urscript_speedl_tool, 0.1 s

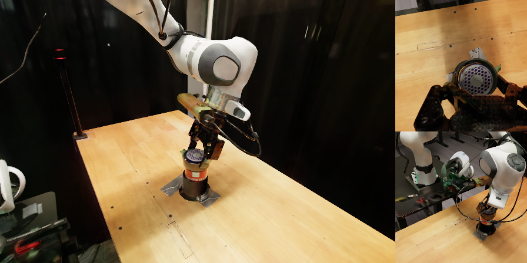R 10 350 483, -33 93 -15, -43 0 90, 84. Camera 472, 2 47 88, 100 -5 0

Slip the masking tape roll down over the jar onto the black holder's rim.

speedl(in_tool([-0.003, 0.001, 0.016, 0.00, 0.00, 0.00]), a=5)
rq_move(131)
